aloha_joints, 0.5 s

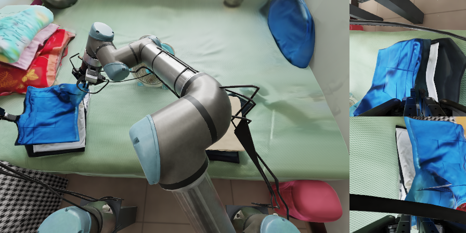R joints 125 -39 55 -123 -59 30, 553 430 188, -10 56 -82, -13 81 57, 10. L joints 136 -63 87 -91 -117 43, 371 698 186, 9 -56 -82, -14 81 -57, 9. Camera 80 -8 799, 47 2 -88, 4 -100 0
[2.378, -1.096, 1.520, -1.596, -2.043, 0.744, 0.10, 2.183, -0.677, 0.966, -2.145, -1.036, 0.530, 0.11]

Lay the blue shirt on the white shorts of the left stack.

[2.429, -0.948, 1.516, -1.725, -2.028, 0.780, 0.00, 2.223, -0.518, 0.890, -2.240, -1.043, 0.555, 0.00]
